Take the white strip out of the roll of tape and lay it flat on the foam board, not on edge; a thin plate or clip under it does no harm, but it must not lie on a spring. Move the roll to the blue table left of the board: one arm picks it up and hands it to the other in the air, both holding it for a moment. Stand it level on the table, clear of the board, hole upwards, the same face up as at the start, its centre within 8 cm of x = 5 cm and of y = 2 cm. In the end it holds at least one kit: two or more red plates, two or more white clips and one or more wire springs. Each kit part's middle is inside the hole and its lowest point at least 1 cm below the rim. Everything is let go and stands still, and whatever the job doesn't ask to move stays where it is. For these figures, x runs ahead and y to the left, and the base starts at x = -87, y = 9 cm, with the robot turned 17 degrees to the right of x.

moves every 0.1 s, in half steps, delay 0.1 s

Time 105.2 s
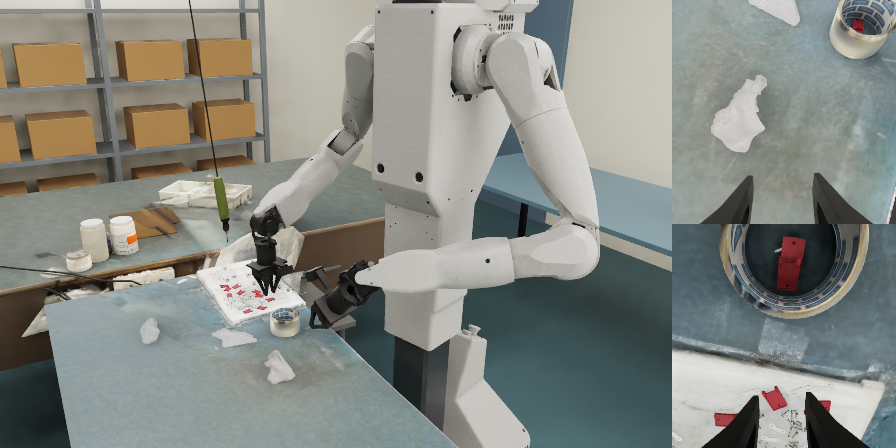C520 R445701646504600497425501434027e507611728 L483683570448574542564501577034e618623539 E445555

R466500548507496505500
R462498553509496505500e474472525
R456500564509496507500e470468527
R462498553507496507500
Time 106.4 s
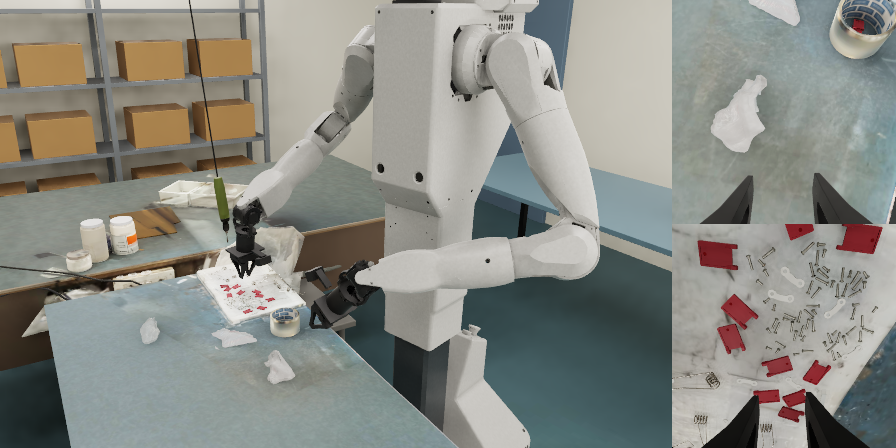C520 R423701676491599511429501429027e497599738 L483683570448574542564501577034e618623539 E445555

R464496549507496505500
R458498554507494507500
R454498565509496507500
R464496553509498505500
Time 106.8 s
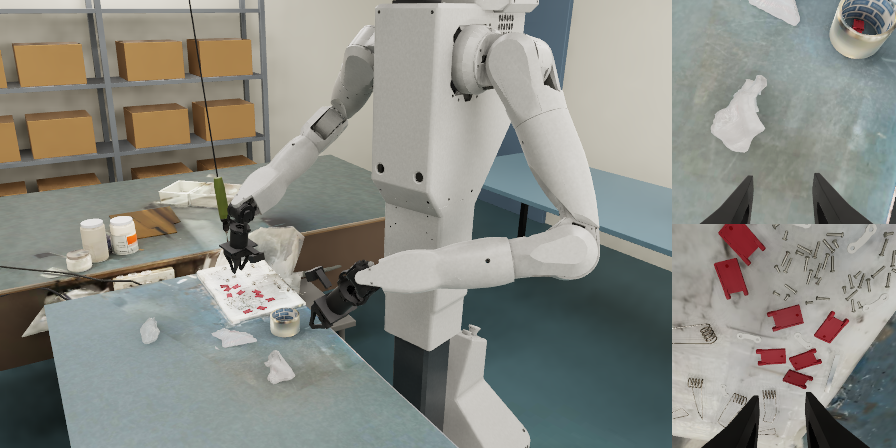C520 R415700686487598515431502427027e495596740 L483683570448574542564501577034e618623539 E445555

R465502546507496505500
R464510549507496505500
R465510546507496505500
R477506534505498503500
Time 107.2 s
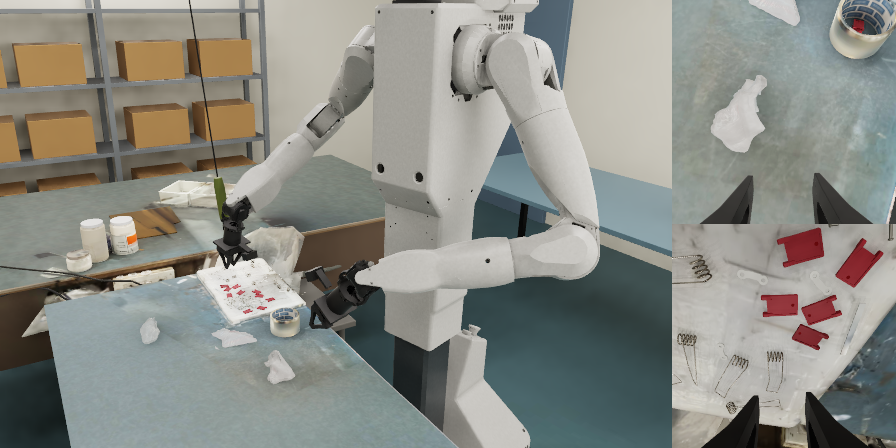C520 R407702697483596521432504426027e492593741 L483683570448574542564501577034e618623539 E445555

R490516512
R496524501
R501528496
R496518499
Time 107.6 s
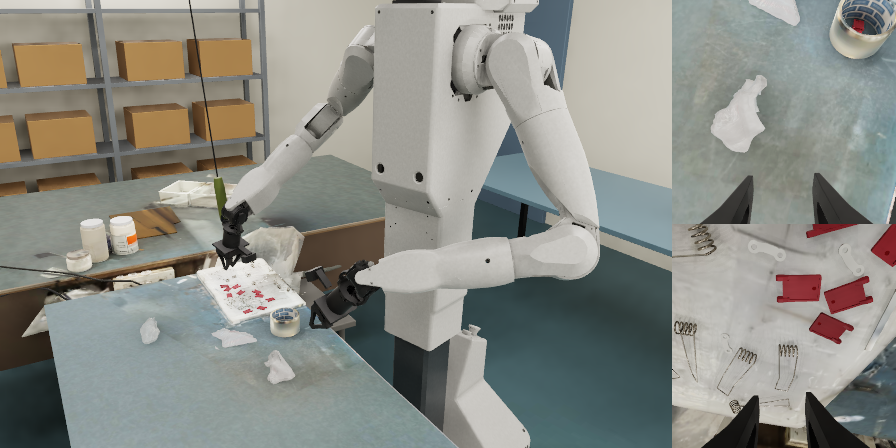C520 R406705699482596522433504426027e491594740 L483683570448574542564501577034e618623539 E445555

R498514498
R498514498
R500516498
R500516498
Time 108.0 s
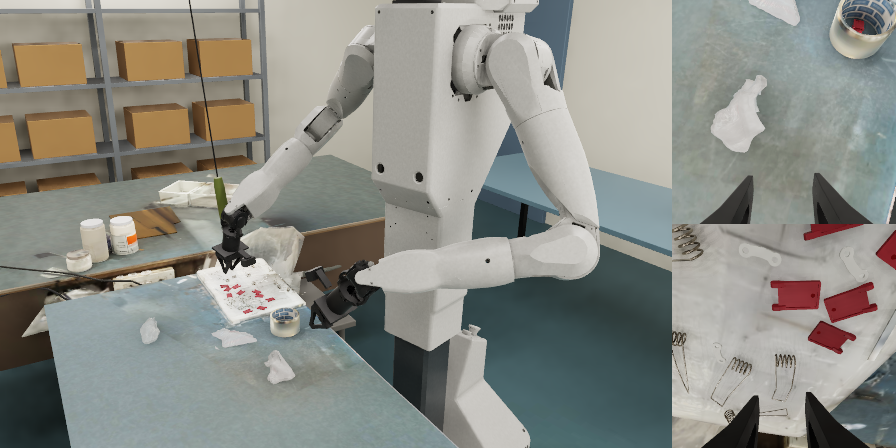C520 R406708700482596522433504426027e491596739 L483683570448574542564501577034e618623539 E445555

R500516498
R500510498
R500504498
hold
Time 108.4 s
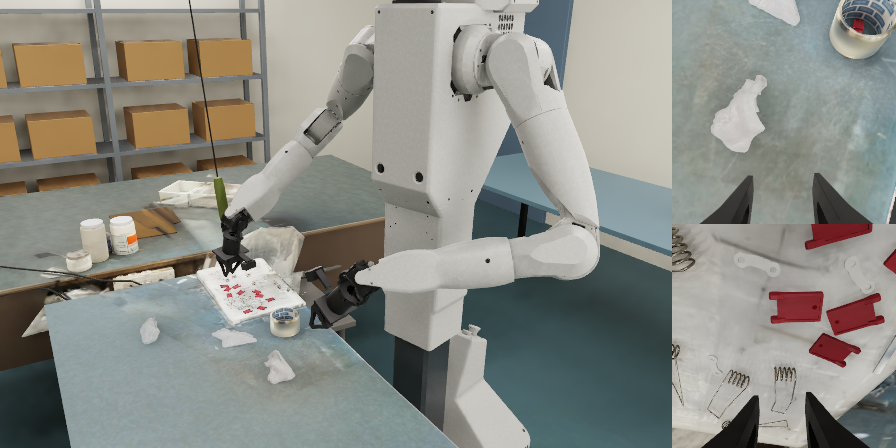C520 R406710699482596522433504426027e491597737 L483683570448574542564501577034e618623539 E445555

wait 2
R498514498500504500500
R498530500500506500500
R499532496500506500500
R499528496
